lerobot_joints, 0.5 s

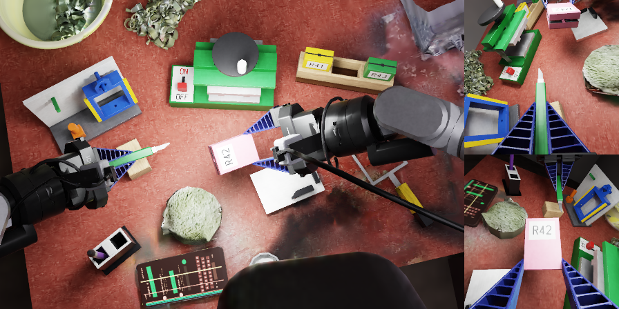R joints -61 -58 78 -88 39 -32 -23, 376 -31 118, 2 83 -55, 92 19 33, 54. L joints -10 55 -17 -92 -71 -48 13, 388 191 105, 36 -77 -53, -91 -17 -36, 16. Camera 133 36 1120, 23 -3 -97, -12 -99 0
{"right_j1.pos": -61.0, "right_j2.pos": -58.4, "right_j3.pos": 78.4, "right_j4.pos": -88.5, "right_j5.pos": 39.4, "right_j6.pos": -32.4, "right_j7.pos": -23.4, "right_grip.pos": 52, "left_j1.pos": -9.7, "left_j2.pos": 54.9, "left_j3.pos": -16.8, "left_j4.pos": -92.2, "left_j5.pos": -71.2, "left_j6.pos": -47.8, "left_j7.pos": 12.7, "left_grip.pos": 15}

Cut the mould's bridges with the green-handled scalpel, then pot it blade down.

{"right_j1.pos": -74.1, "right_j2.pos": -58.7, "right_j3.pos": 96.4, "right_j4.pos": -98.4, "right_j5.pos": 58.2, "right_j6.pos": -10.6, "right_j7.pos": -16.7, "right_grip.pos": 13, "left_j1.pos": -42.2, "left_j2.pos": 50.4, "left_j3.pos": -31.4, "left_j4.pos": -77.3, "left_j5.pos": -77.0, "left_j6.pos": -66.9, "left_j7.pos": 20.5, "left_grip.pos": 0}
